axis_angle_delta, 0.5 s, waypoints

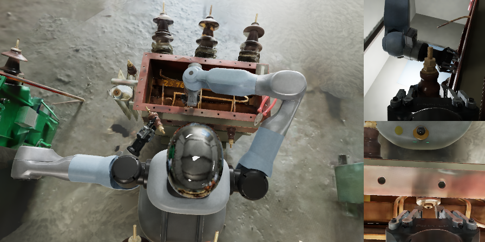R 389 10 609, -2 4 -100, -1 100 4, 24. L 261 158 721, 82 -54 21, 2 -34 -94, 41. Camera -42 33 1701, 30 1 -95, 7 -100 2

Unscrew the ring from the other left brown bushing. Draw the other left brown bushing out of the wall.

right position: 1.6 0.1 1.2; rotation: 0.13 -0.99 -0.08 3.0; gripper: 0.0
left position: 2.3 2.0 0.8; rotation: -0.69 0.50 0.51 5.6; gripper: 0.0
